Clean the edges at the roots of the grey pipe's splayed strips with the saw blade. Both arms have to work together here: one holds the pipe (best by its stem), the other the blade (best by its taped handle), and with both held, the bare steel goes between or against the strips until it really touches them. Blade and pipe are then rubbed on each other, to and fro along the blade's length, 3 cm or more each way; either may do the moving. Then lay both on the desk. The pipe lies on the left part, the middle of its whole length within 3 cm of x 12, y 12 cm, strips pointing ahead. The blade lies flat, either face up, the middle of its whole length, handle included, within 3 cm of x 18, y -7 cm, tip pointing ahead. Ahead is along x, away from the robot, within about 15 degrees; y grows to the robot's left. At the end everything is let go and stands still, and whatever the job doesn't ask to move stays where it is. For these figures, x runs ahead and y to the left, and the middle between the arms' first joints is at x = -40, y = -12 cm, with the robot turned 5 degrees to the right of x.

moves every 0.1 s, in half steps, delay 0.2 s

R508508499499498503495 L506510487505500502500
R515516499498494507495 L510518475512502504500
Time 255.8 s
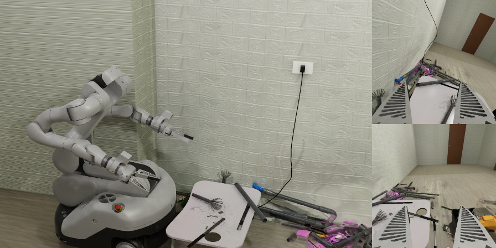C523 R464795760589534468466501406119e319752836 L510794889590534471481471406119e349752923

R533534497496488512493 L530526445515506505492e563572552
R550542497493482517500 L548532420517510507492e603610551
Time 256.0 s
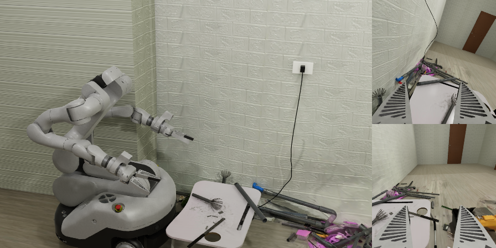C523 R465797760588535469467501406116e320754834 L510796887589536472481473406119e351754924

R559550494492480520494 L562524398511516507493
R563552493492480520500 L575514400504516505500
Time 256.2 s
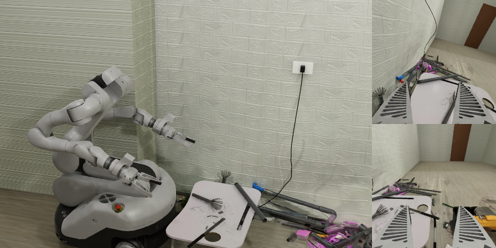C523 R468801760588540473472498404111e322760829 L513799882587540473481477404112e357762928

R562554491491480522494 L583504403497516503494
R564552488491480522500 L585498404492516503500
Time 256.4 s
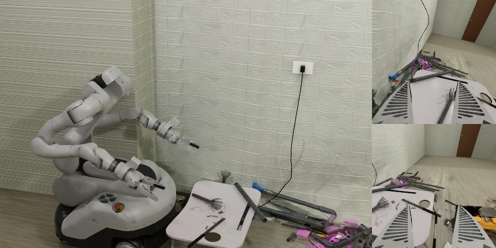C523 R474807760586546479479494402107e327770820 L519803872584544469476480405108e370774929

R566550488491482522494 L586494402487518505495
R567552491491482522500 L587494404486518507500e649550459
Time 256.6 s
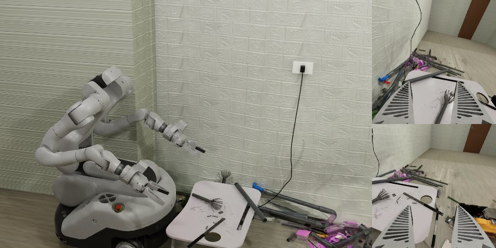C523 R479813760583553484486491401103e334779809 L527805862581546464471478407103e384784924

R566550490489482523494 L587492404482518510494e649534460
R565550486489484523495 L589492409482518510500
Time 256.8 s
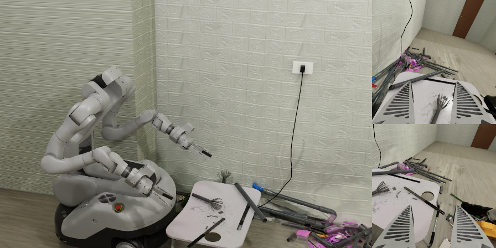C523 R485819760580559488494488401100e343785799 L534805852577546457466473410100e398791920

R564546482489484523493 L588494408483522512494
R562544483489484523500 L585496404482524515500
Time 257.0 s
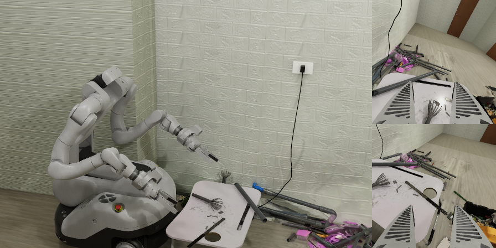C523 R491826760575566491502485401095e353788789 L543806843572547449462466414095e412794916

R559540481489484523494 L581504410486528520495
R558538484489484523500 L574510415489530523500
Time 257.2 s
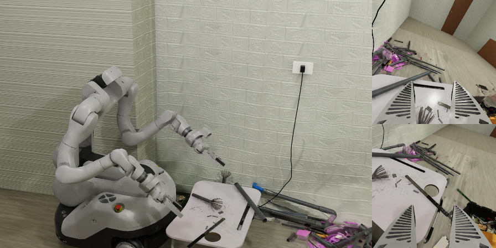C523 R497832760569572493509482402091e364789780 L551807833565547440457458420091e427794912

R553532481488484521494 L554520441502530523494
R550528480490484520500 L533530461512532521500e658406565
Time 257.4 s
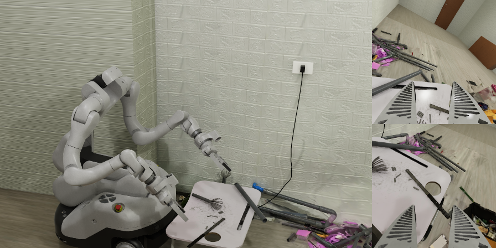C523 R502837760563578495517480403087e374788772 L557809824554549432453450427088e442791911

R546526480491484522494 L517552505526528519494
R545520476491484522500e597438426 L507552525531524515500
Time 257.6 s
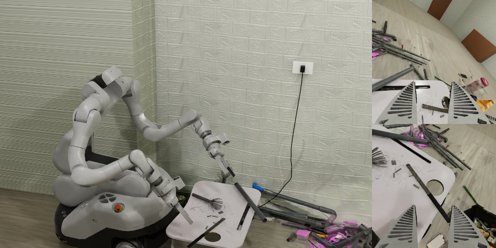C523 R506842760557582497525479405083e383786765 L559812815540553425449446434083e458784915

R544508468490484520494 L489552536536520511495
R546502467491484518500 L481550543539518510500
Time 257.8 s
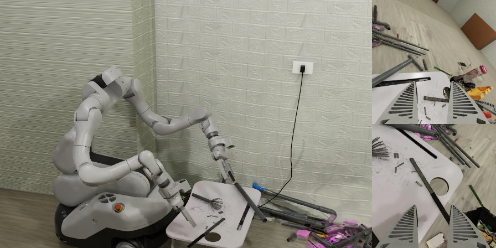C523 R509847761549587500534481408079e392781758 L559818814528562427445448435079e471774921

R543498477495482515494 L475552551541516507495
R541496477495480515500 L477546555539514503500
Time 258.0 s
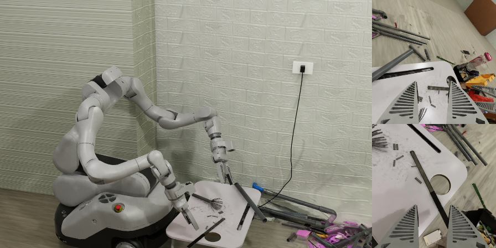C523 R511851759541591500542482411075e401775753 L554825816518572433442453433075e479764923

R537496479495480517500 L468546554539514503500
R539492478496480514500 L463544551539514503500
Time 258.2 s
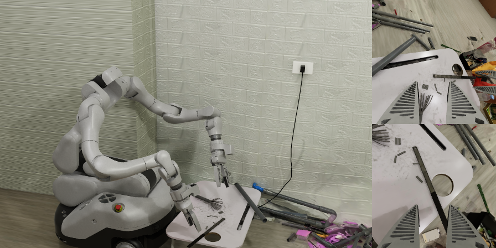C523 R513853759534594502550484415071e408770750 L550831820512582443439461431071e486755924

R539490484498478513500 L463540551540512501500
R532494489498478513500 L458540551540512501500
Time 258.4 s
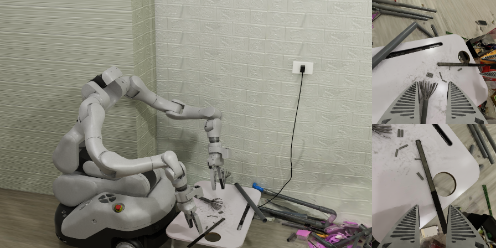C523 R514855758526596504557488419070e415765748 L544838825507589455435470430071e490748922

R531492491500478513500 L455542547539510501500
R526496495501476515500 L454540544537510502500
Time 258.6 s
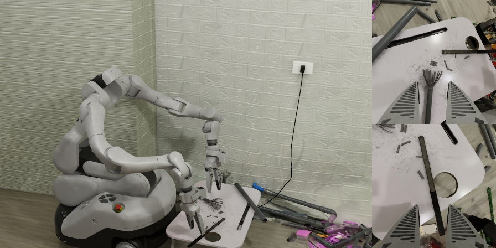C523 R516856757520598506564492424070e421760748 L538843831504595469432480429071e493743918

R523496494500480511500 L457534534532510501500e514476444
R522492497498484507500 L466526525526508502500
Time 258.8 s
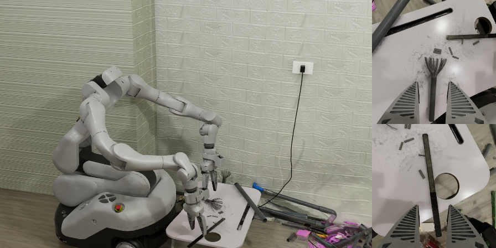C523 R517857757513599508570496429070e426757750 L533849837502599483430489429071e495740913

R512496498499490504500 L487510511515504499500
R510496499501494502500 L491506503508502499500
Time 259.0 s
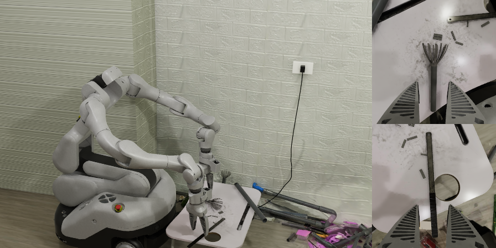C523 R519857756508599508575499434070e431755752 L527853841500600494428496431071e496738908

R505498496e511486500 L494504502e506480487
R503498497e508488497 Le506480494
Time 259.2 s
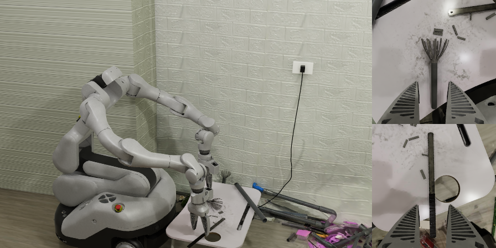C523 R520856756507599509577501436070e433754753 L526854842500600499427499432071e496737905

R508494499 L511490494
R504498499 L503494497
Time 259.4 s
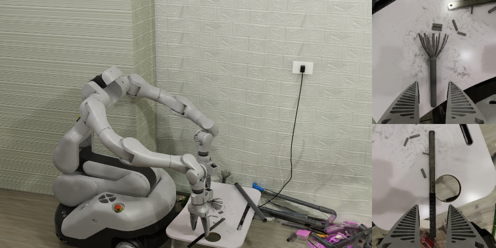C523 R519857756506599509577501437070e434753753 L525855842500600501426500432071e497736904

hold
hold
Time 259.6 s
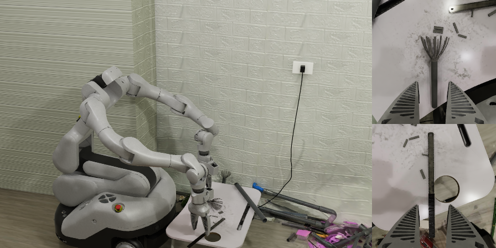C523 R520856756506599509577501437070e434753753 L526855842500600501427501432071e497735904

hold
hold
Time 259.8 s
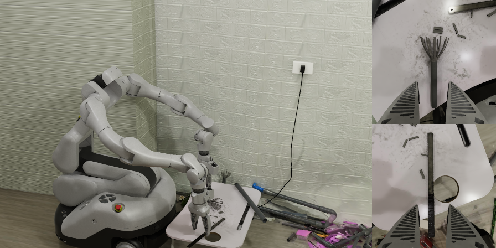C523 R520856756507599509577500437070e434753753 L526854842500600500427500432071e497735904

hold
hold
hold
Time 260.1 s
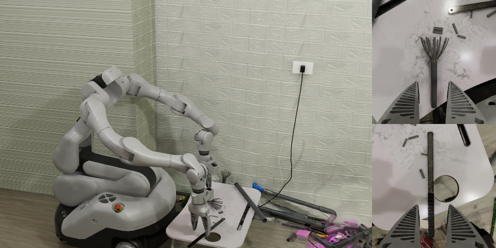C523 R520856756506599509578500437070e434753753 L526854842500600500427500432071e497735904

R499504503500500500489 L500504500500500500491
R499508504500498500489 L499508498500500500491
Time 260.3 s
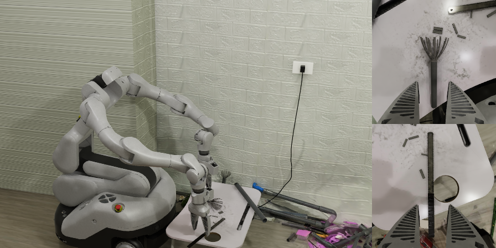C523 R520856756506599509578500437070e434753753 L526854842500600500427500432071e497735904

R498510505 L500510500
R496512506499500503490 L498512501500500500493e505480490
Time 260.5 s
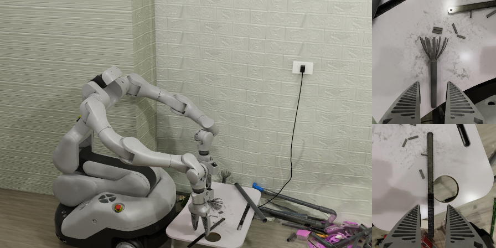C523 R520856756507599509578500437061e434753753 L526854842500600500427500432063e497735904

R494514506499500503490 L498514501500500500492e507472489
R493514505501500502495 L513498493
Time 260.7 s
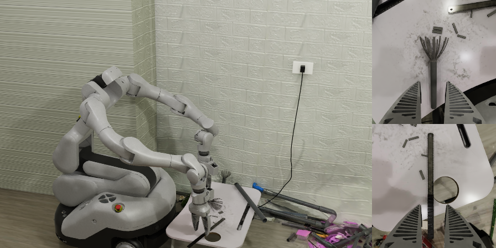C523 R521857756507599509578500437055e435753754 L525856842500600500427500432059e497735904

R492514503500500500490 L506500494499500498494
R493514505500500500490 L501508497500500500494
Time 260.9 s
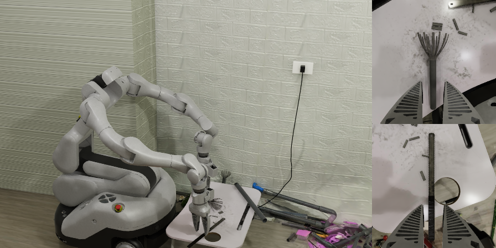C523 R521858757506599508578500438047e435753754 L525857842500600500427500432052e498732903

R494514506 L500510500e504480486
R495512504501500502492e504496501 L501512502500502500495e505476485
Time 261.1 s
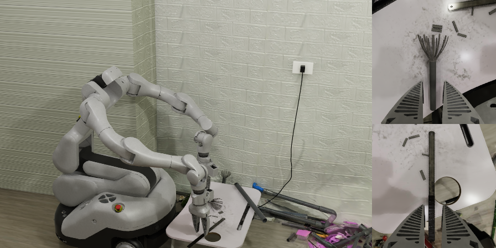C523 R520859757506599508578500438039e435754755 L525857842500600500427500432047e498732902

R497514503501500502492e505496502 L512500492499500498495
R506504498 L509502497
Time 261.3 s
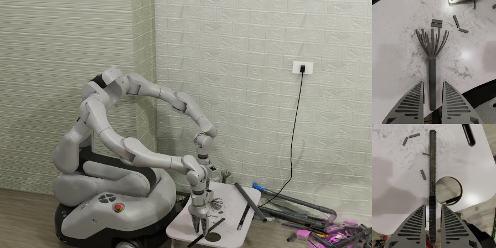C523 R519860758506599508578501438035e435754755 L524860842499600501427499432044e498731901

R503506501 L504508499
R499510503 L502512499
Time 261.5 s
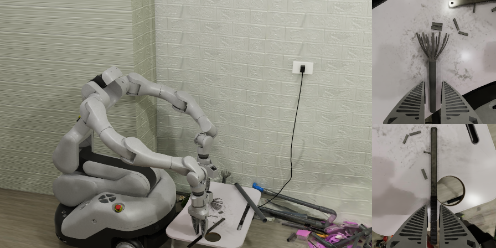C523 R519861758505599508578501438028e435754755 L525859842499600500427500432040e498729900

R498510501 L500512500e501486491
R494510502 L498508501e503482490
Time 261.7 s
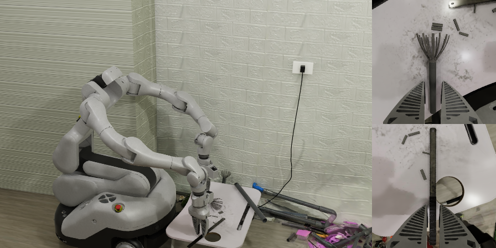C523 R520862758506599508578500438028e435754756 L525860841499600500427500432040e498729899

R494512502 L507496491
R495512504 L504500492
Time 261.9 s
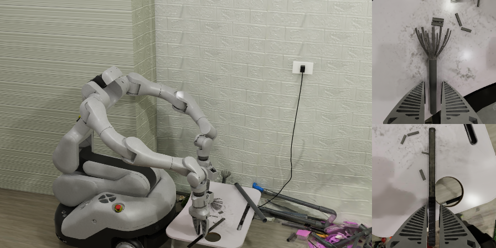C523 R520862758506599508578500438028e436754756 L524862843499600501427500432040e498729898

R495510504
R492508503 L503504501
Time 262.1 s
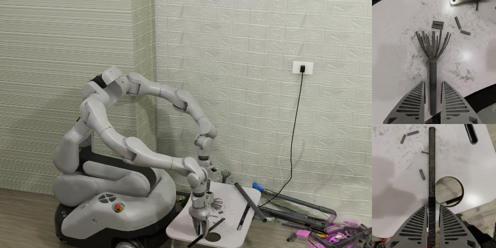C523 R520862758506599508578500438028e436754756 L525862842499600501427500432040e499728898

R492510503 L503504501e502486495
R494510502 L503504501e502484493
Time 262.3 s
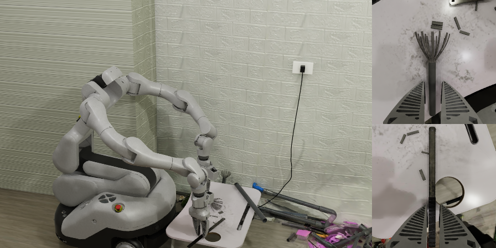C523 R521863758506599508578500438028e436754756 L525862841499600500427500432040e499728897

R494508502 L506496492
R494508502 L502500493
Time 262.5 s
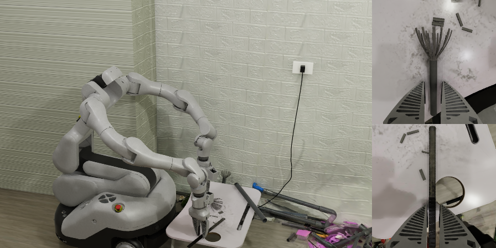C523 R520863758506599508578500438028e436754757 L525863843499600501427500432040e499727897

R494510502 L498504501
R494510502 L499504503
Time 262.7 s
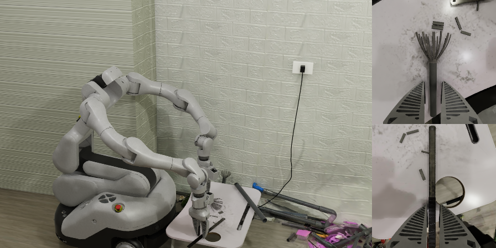C523 R520863758506599508578500438028e436755757 L525862841500600500427500432040e499726896

R494510502 L501504502
R494510502 L501504502e502486493
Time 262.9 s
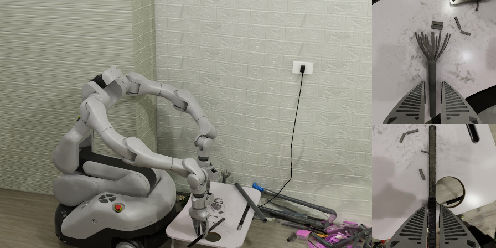C523 R520864758506599508578500438028e436755757 L525862841500600500427500432040e499726896

R494508502 L501506502e501484491
R494508502 L504498494
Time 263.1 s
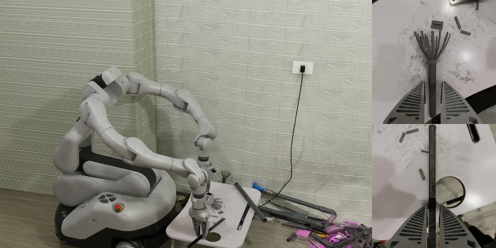C523 R520864758506599508578500438028e436755757 L525863842499600501427500432040e499726896

R494510502 L499502498
R494510502 L498506501
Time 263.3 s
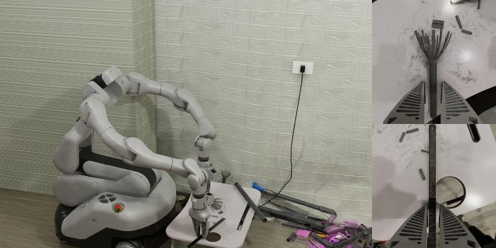C523 R520865758506599508578501438028e436755757 L525863842500600501427500432040e499725895

R500500500 L500500500
R500500500 L500500500
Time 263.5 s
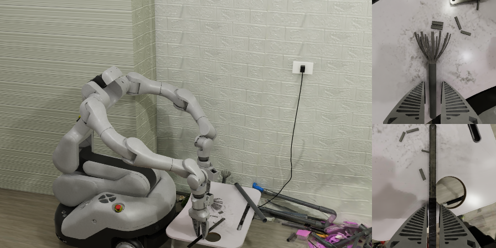C523 R520865758506599508578501438028e436755757 L525863841500600500427500432040e499725895

R499496498
R498496501 L499502504
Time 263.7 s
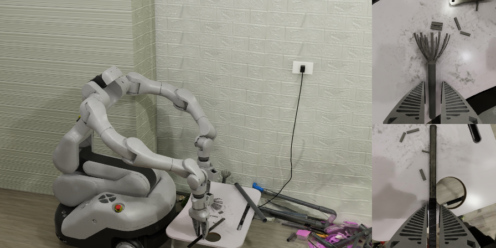C523 R520865758506599509578501438028e436755757 L525863841500600500427500432040e499725895

R498496501500500500472 L499502504500500500461
R499496496500500500472 L499502504500500500461
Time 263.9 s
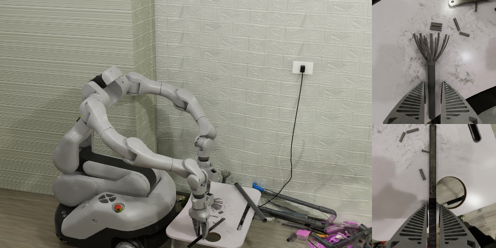C523 R520865758506599509578501438028e436755757 L525863840500600500427500432040e499725894

R499498496500500500484 L499502503500500500482
R499498498500500500484 L499502503500500500485
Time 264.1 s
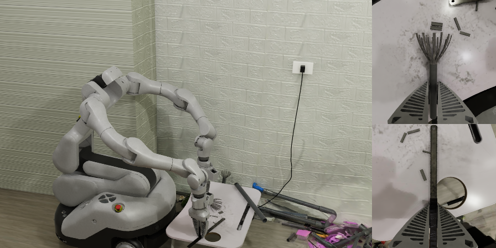C523 R520865759506599509578501438016e436755757 L525863841500600500426500432017e499725894

R500498500500500500484 L498502501500500500485
L498502501500500500485
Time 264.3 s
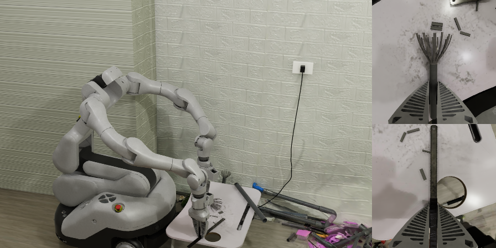C523 R520864758506599509578501438016e436755757 L525863841500600500426500432016e499725895

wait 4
R498492501503498501505 L500494500499498503490
R498486505505494502500 L502486499499496504490
R497468510514488504500 L507466502496492508490
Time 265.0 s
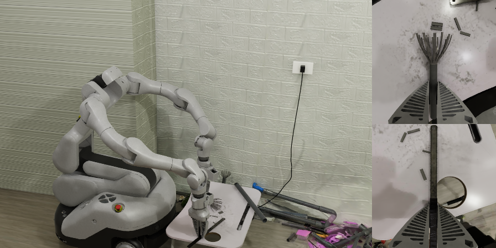C523 R520864759505599509579501438016e436755757 L525863841500600500427500432016e499725895

R495454510521484505500 L509450495493490511490
R494446506530488502500 L517434494489490512490
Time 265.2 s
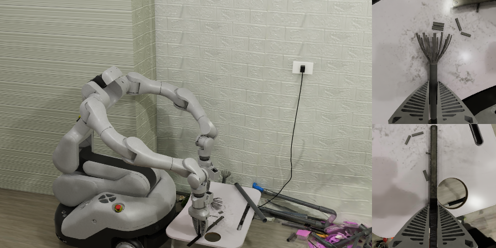C523 R519862760504599513580505441016e436754756 L525861841498600500428498431016e499724895

R492444507537492498500 L519426493487490511490
R495456498537506491500 L523424492484492508490
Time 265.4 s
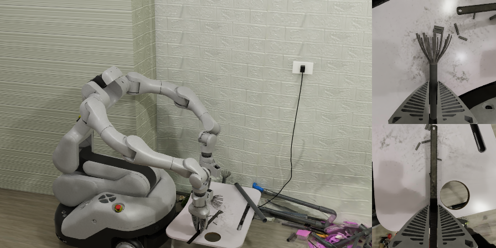C523 R518857761500598522583512446016e437752756 L526856840493600496431493428016e499721896

R494470494534518488500 L526426491483496506490e504450530
R487492494526528489500e430504440 L529438492482504498490e502454542
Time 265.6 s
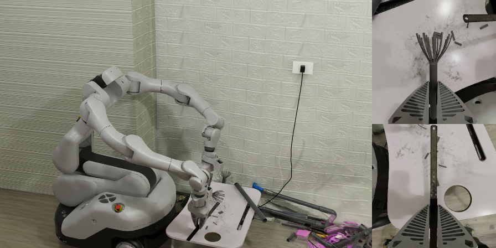C523 R518851762502594535584517449016e436751754 L527848839489599491434486426016e500717898

R489502500519534487500e414504435 L537446489479510488490
R494504506509538490500 L531466487480512484490
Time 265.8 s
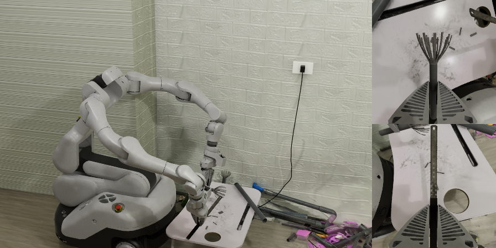C523 R518848763509589545581520445016e431751750 L529842838488598484434480427016e500714902

R498508518504540494500 L528480488483514483490
R503508545494540500500 L525492487488516483490e495488535
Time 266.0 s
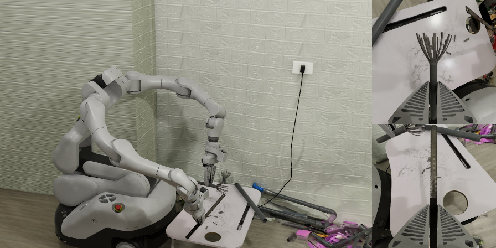C523 R519847763520585548574519436016e423751744 L532837836491597478430478432016e500711907

R510506564484538503500 L525498487490516482490e497492527
R515498590476528510500 L531504487493516479490
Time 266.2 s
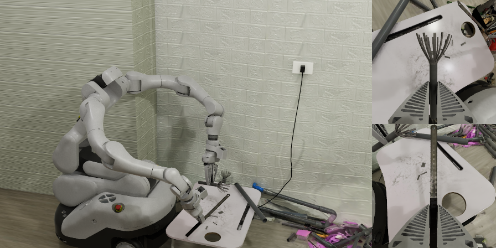C523 R521847766530584545564517425016e416752740 L535836835496596473425479437016e500710913

R519496603472520516500 L530510489495516479490
R527484620472510518500 L531520491499516479490
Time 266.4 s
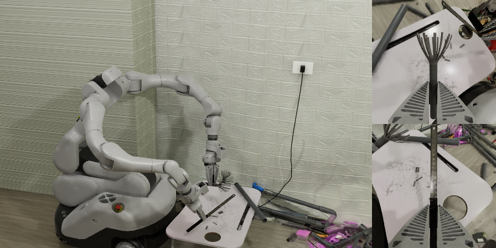C523 R523846772534588534553512416016e416753741 L538836834501595470421482442016e499709915

R530480621473502520500 L532526493502516480490
R530478604476500517500 L531524491505512485490
